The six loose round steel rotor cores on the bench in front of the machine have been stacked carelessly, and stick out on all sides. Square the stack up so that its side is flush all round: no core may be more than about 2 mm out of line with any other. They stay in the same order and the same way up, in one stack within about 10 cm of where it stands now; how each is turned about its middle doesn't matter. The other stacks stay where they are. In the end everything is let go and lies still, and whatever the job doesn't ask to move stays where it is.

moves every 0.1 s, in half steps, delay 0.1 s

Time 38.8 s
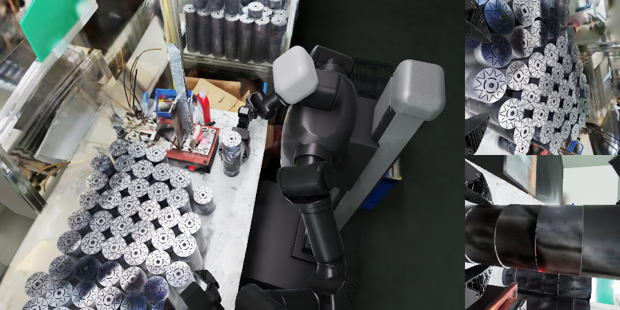C556 R498811442470513406405495530076e584757524 L463748310445558560572497570093e566743305

R500500500500500500484
R500500500500502500484
R500500500500502500482
hold
R498500499500500500517
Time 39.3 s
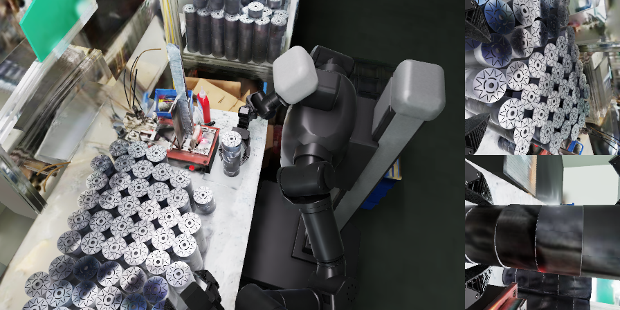C556 R498811442470513406405495530076e584758524 L463748310445558560572497570093e566743305

R498500499500500500517
R498508499500500500514
R500516500501500498507
R500518500
R500516500
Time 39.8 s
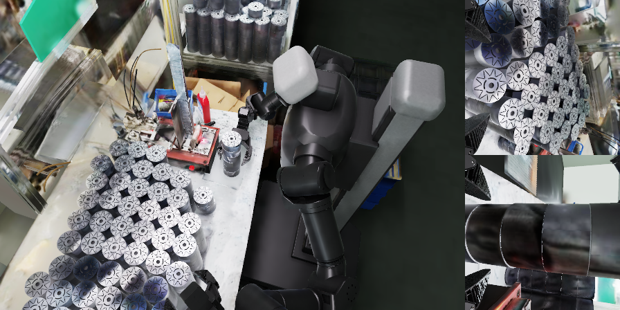C556 R498813442470514406405496530092e584758523 L463748310445558560572497570093e566743305

R501514498
R502514499
R502512499
R502512499
R501510498502500499500
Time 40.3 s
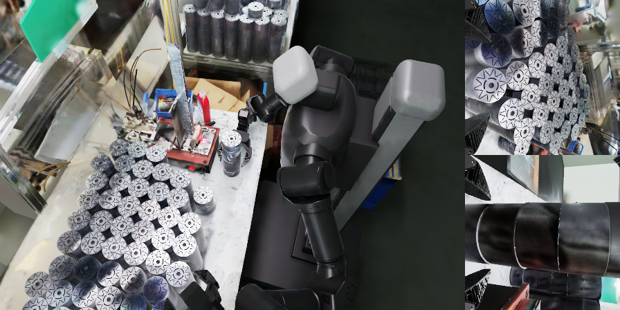C556 R498816442470514406405496530092e582760521 L463748310445558560572497570093e566743305

R501510498
R502506499
R502508499
R502508499
R502510499
